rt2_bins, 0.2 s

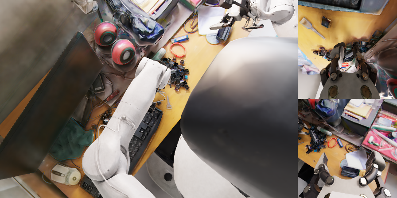R 256 -455 167, 77 29 -57, 36 -93 1, 120. L 304 -124 32, 2 -8 -100, 99 17 0, 24. Camera 202 71 1008, 8 -13 -99, -83 -55 0

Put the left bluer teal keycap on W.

0 128 128 128 128 128 128 0 128 127 126 128 128 128 203
